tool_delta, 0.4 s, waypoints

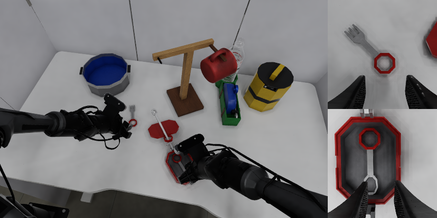R 92 651 194, -16 94 29, 87 0 49, 27. L -141 663 356, 36 81 46, 80 -1 -61, 42. Camera 716, 0 85 53, 100 0 0

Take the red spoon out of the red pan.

R508494504501502498499 L500496501500503501501
